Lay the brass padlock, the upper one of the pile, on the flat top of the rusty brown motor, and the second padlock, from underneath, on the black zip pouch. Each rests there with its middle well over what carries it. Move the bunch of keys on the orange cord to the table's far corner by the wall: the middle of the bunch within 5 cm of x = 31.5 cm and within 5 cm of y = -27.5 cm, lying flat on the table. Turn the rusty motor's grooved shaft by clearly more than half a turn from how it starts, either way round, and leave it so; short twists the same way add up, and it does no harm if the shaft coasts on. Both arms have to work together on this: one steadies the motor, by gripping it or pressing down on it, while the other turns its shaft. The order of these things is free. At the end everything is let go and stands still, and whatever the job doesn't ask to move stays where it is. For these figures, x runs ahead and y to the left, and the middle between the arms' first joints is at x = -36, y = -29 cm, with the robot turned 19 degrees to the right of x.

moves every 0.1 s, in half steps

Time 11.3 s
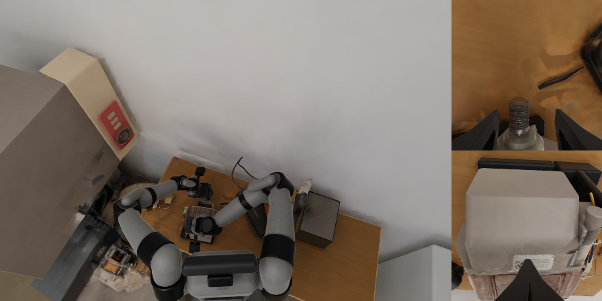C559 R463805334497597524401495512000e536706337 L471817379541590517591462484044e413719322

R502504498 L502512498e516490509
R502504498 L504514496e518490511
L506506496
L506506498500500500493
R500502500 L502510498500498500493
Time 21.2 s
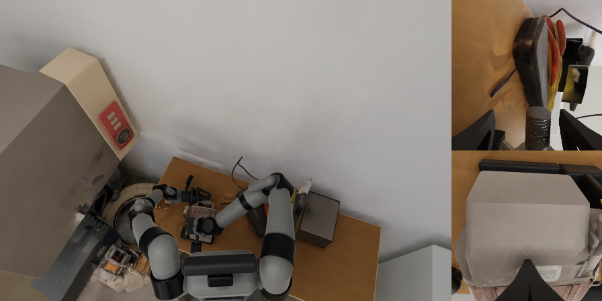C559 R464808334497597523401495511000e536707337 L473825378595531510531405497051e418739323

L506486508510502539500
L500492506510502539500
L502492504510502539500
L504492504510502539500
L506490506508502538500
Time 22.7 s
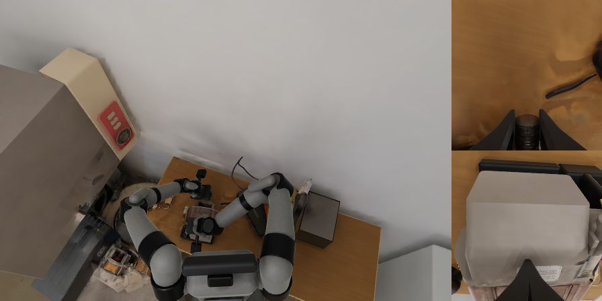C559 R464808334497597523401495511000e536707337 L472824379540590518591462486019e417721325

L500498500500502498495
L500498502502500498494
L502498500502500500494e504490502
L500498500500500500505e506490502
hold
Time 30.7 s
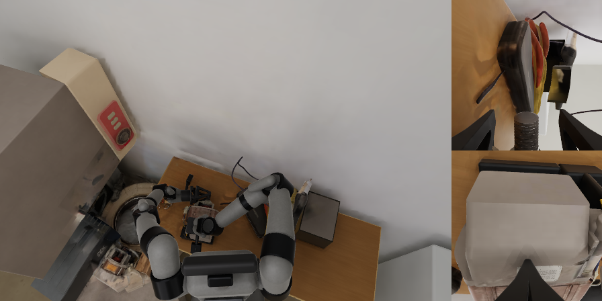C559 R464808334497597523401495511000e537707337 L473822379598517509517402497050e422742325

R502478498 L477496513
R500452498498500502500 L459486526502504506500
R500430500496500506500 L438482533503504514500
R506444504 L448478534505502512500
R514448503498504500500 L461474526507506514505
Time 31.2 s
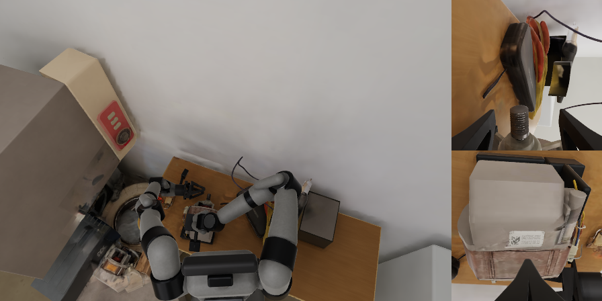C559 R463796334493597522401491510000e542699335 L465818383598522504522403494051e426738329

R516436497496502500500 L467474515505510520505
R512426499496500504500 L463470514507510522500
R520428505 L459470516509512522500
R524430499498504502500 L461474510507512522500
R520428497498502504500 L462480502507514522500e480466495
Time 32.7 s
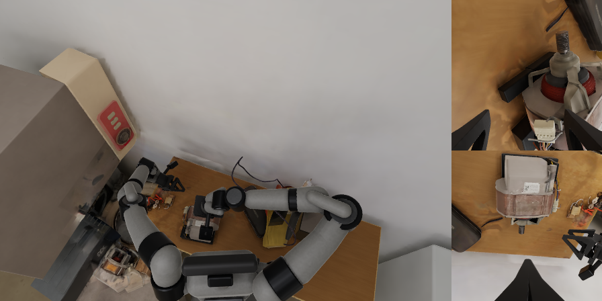C559 R476745331483598513402482509000e570672302 L437811380568571481563430466058e417718326

R546436508500504506500 L454498504509514522500
R550442504498504504500 L456500504509514522500
R554446504496502504500e524488419 L456502504509514522505
R558452503496502504500e520490417 L456504506509514522505
R560452511500504504500 L456506506509514520500
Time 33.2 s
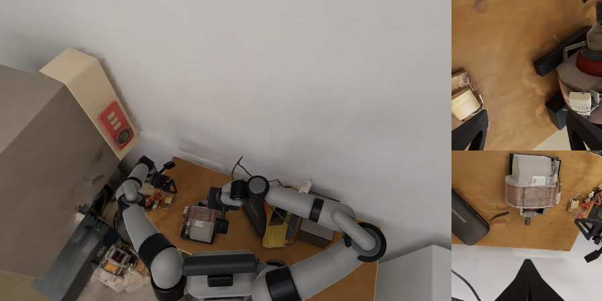C559 R489732332479597510403478510000e577671285 L427813380551583478570445455062e417715326

R562454507500502504500 L452510506509516522500
R566458507498504506500 L448512508511518527500
R550470506498504504500 L460508508509514520500
R534478504 L459508510509516522500
R526484501e497498474 L448514510511520529500
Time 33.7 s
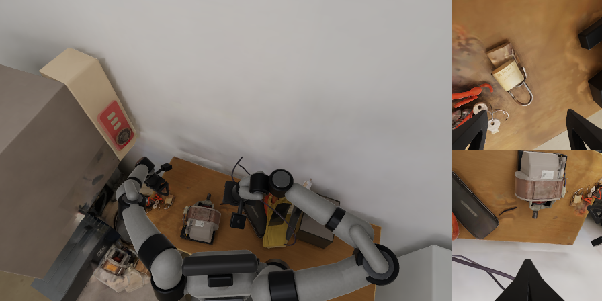C559 R500724333476597509404475511000e581673274 L414817380529593478573464442062e418714326

R518488501e495496478 L444518509511522531500
R506492502 L446520510511522531500
R498494498 L456526510511522531505
R498498496 L466530506511520529505
R498498496 L488522505505514516500
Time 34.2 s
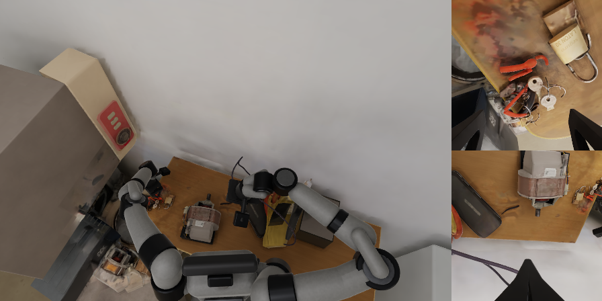C559 R502724333476597509404475512000e581672272 L402822381500599483568488428066e419715326

R498498496 L496526500503512514500
L492528504505510516500
L490528502505510516500
L494524498503508512500
L494514500502506508500
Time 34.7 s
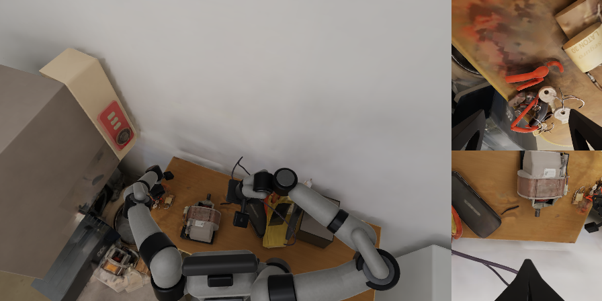C559 R502723333476597509404475512000e581672272 L401828382488598487563498422066e421719327

Re490494492 L496510500502504508500
Re490492492 L498512502502504508500
L496512500502504506500
R496498502 L494512500502504506500e496512498
L490510502502504508500
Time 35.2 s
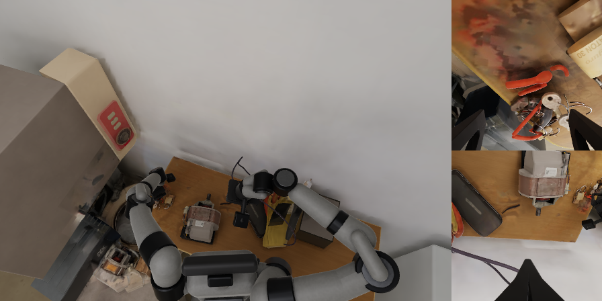C559 R502723333477597510404476511000e580671271 L401831382482598489560502420066e421721327

L496512498502502506500
L498506498
hold
hold
hold
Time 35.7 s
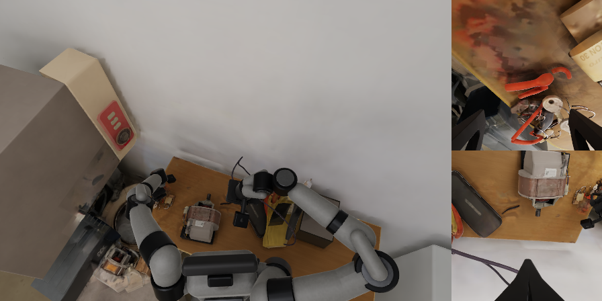C559 R502723333477597509404476512000e580671271 L401832381480597489559503420066e421722327

hold
L500510500500502500500
L502518500500504500500
L500518498
L496516500
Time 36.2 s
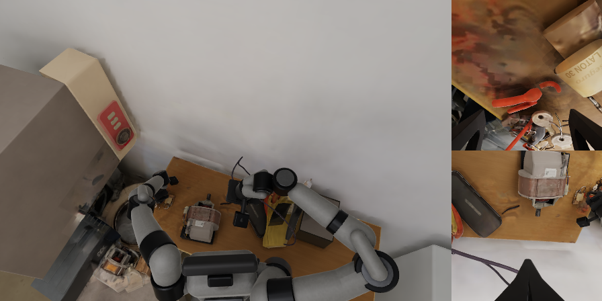C559 R502723333477597509404476512000e580671271 L403836380481597489557502418066e422724328

L488512503
L484512503
L488512503502500502500
L488506503
L486506503
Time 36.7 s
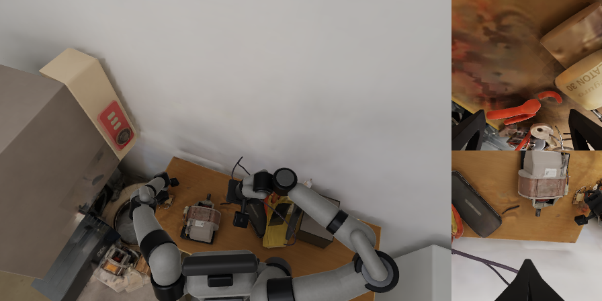C559 R502723333477597509404476512000e580671271 L403838380480597489556502417066e423726328

L486508505
L486512503
L488508499500500500467
L486500501502500500467
L484496503502498502481
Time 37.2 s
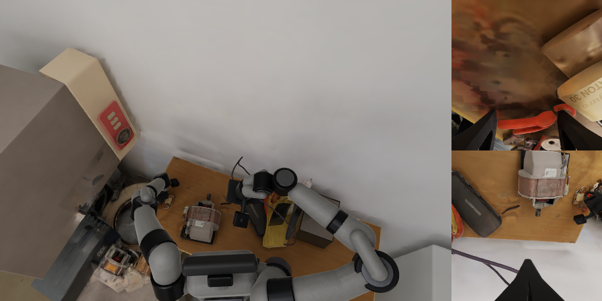C559 R502723333477597509404476512000e580671271 L403840380480597489556502417048e424727328

L488496503502498502487
L490498504500498502487
L488498503500498502487
L488498501
L492498500
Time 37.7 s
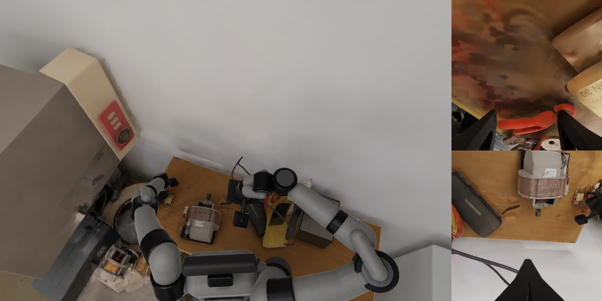C559 R502723333477597509404476512000e580671271 L402840381479597490556503417048e424728328

L496498500
hold
hold
hold
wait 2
L500490500502508500490
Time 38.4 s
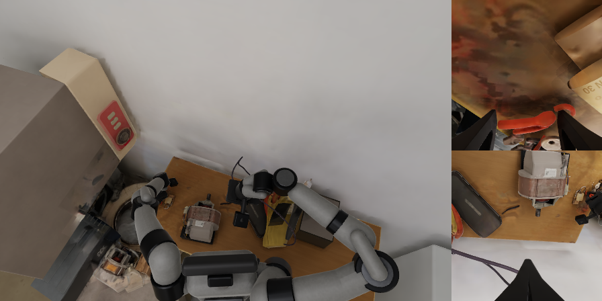C559 R502723333477597509404476512000e580671271 L401840381479597489557503418048e423727328

L500478500502516502490
L502460504502528504490
L512448511502536504490
L519454521504540506490
L521466527504540506490
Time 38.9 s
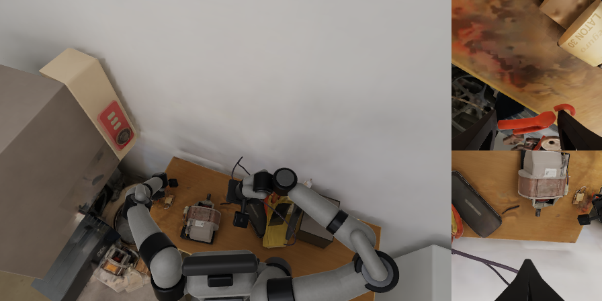C559 R502723333476597509404475512000e580671271 L400831382472596496534506406048e421719326

L535484534502540504490
L544496540500538504490
L552502544500540504490
L546502546500538504490
L530500545502536506490
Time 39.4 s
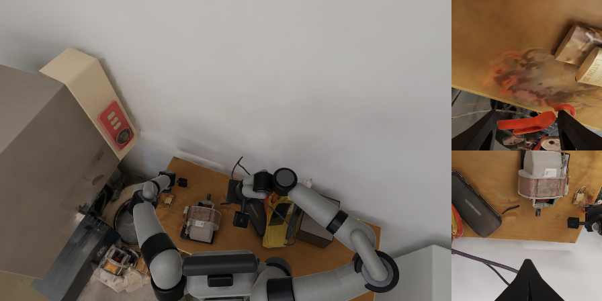C559 R502723333476597509404475512000e580671271 L410830393469595507500508400048e426718329

L526500543502536508490
L532502541500536508490
L538504542500538506490
L538506540500538506490
L534506540500536506490
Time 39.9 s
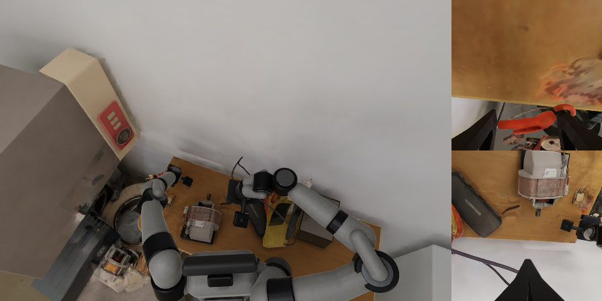C559 R502723333476597509404475512000e580671271 L417829404466592518468507405048e433721331

L536506542502536506490
L538506542502538506490
L538508540502538506490
L538506540502536506490
L538508540500534506490
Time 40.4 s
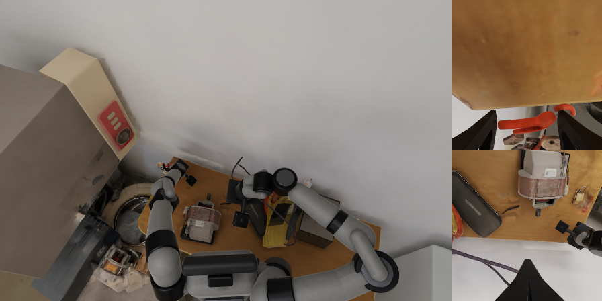C559 R502723333476597509404475512000e580671271 L424830415467590530439504421048e441727333

L538512536500532504490
L533512524500524500490e544532504
L528522511500514498490e524518509
L514526509500508500490
L504526504
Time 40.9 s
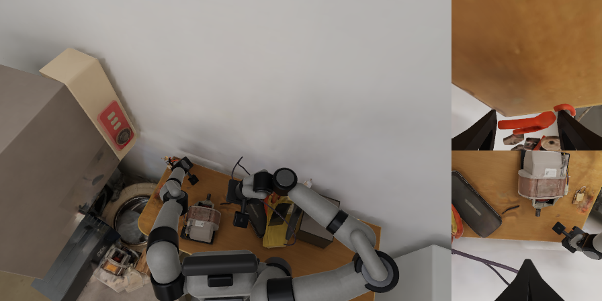C559 R502723333476597509404475512000e580671271 L429833421470589535429503430048e449733335

L502522504498506500490
L510516506500506500490
L514514505
L518512505
L518510505500506496490
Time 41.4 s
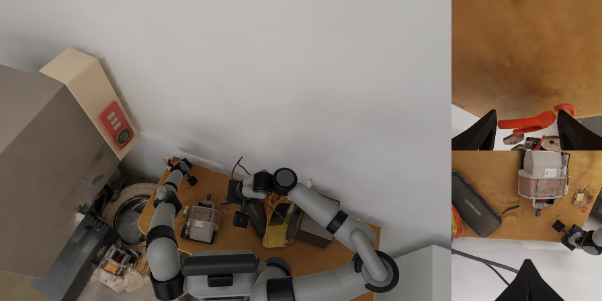C559 R502723333476597509404475512000e580671271 L427837421469589534428502431048e441737335

L514510505
L514506505
L516502505
L518496509
L518492509
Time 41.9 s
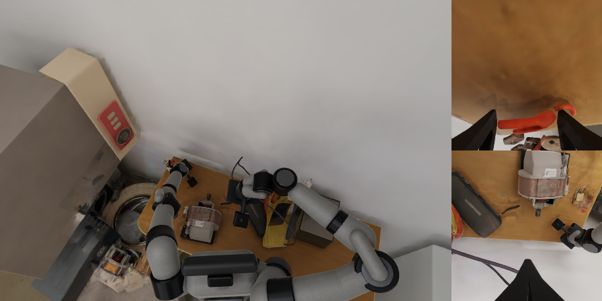C559 R502723333476597509404475512000e580671271 L427839421470589534427501431048e440739335

L518492509
L516494509
L512492511
L508496506
hold
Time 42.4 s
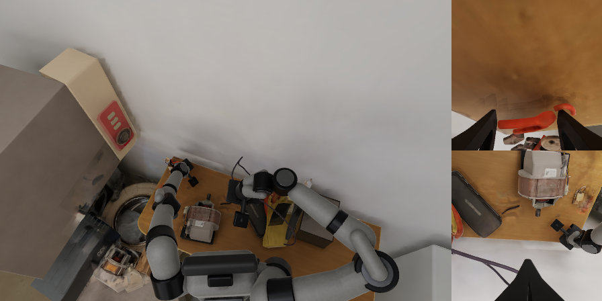C559 R502723333476597509404475512000e580671271 L429838422471589535427502432048e440739335

hold
hold
hold
L502500500500500500521
L500500500500500500521
L502500500500500500515
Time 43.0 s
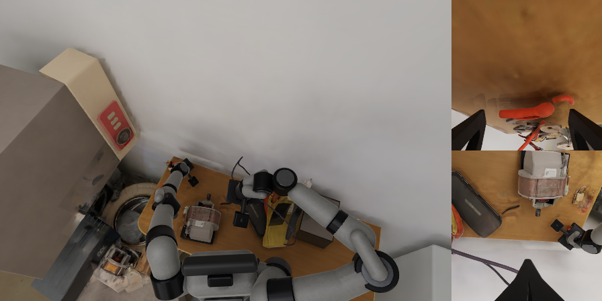C559 R502723333476597509404475512000e580671271 L429838422471589535426502432066e440739335

hold
hold
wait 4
L502488498
L504476494
L506454500502502500500
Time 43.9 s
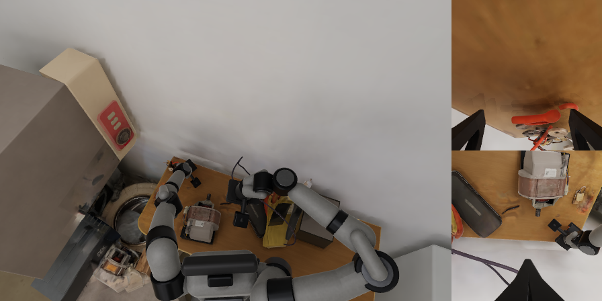C559 R502723333476597509404475512000e580671271 L434837420474590534425503434067e441735335

L484450497
L480434489500502502500e429436487
L473442471494516500495e403434482
L464456456488526499495
L452476446484528499495
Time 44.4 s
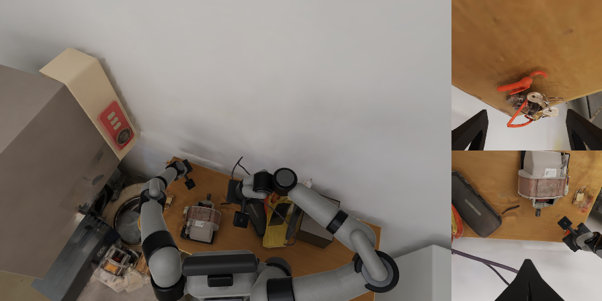C559 R502723333476597509404475512000e580671271 L429826412478592532417499445062e430722332

L462486444484530497500
L472488445484532495500
L474484449484532495500
L472484447484532497495
L472488445484532497495
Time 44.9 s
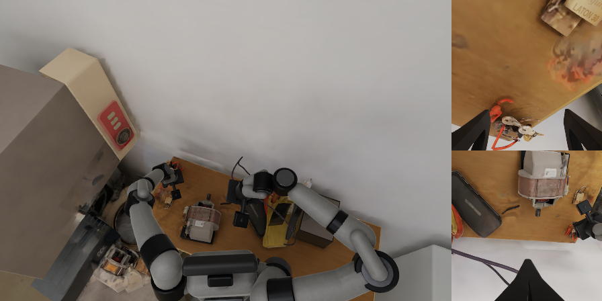C559 R502723333476597509404475512000e580671271 L423825397489597521404496471057e423715328

L479490443484532497500
L480490445484532497500
L482500447484532497500
L484506453486530497500
L491508470490520498500
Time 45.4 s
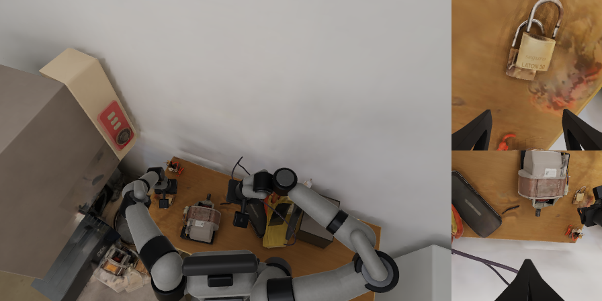C559 R502723333476597509404475512000e580671271 L419825384496599510400496499056e421712326

L495512480492516498500
L493516482492516498500
L491520480490514500500
L483518485492510502500
L482510493496506502500
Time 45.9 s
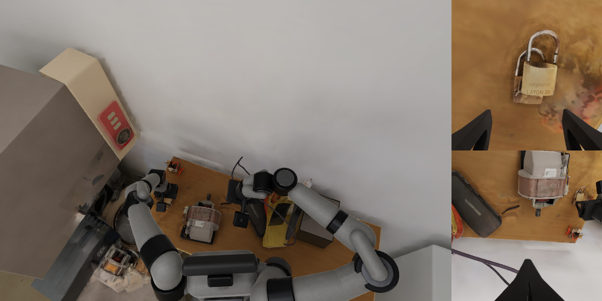C559 R502723333476597509404475512000e580671271 L420828379500600504401499513056e422715327

L486508495498504502500
L484510497498504502500
L484510497498504502500
L484510497496504502500
L484510497496504502500e494516500
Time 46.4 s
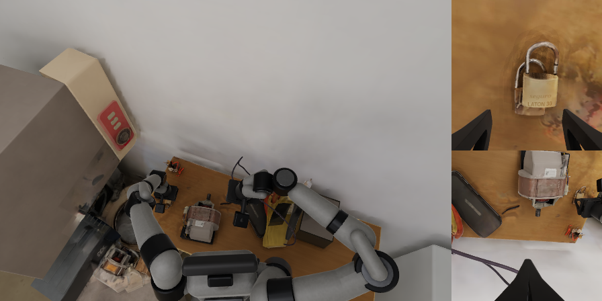C559 R502723333476597509404475512000e580671271 L420831378500600501402500518056e423717327

L484508499e490512498
L486504497
L484502495
L488502495
L488502497
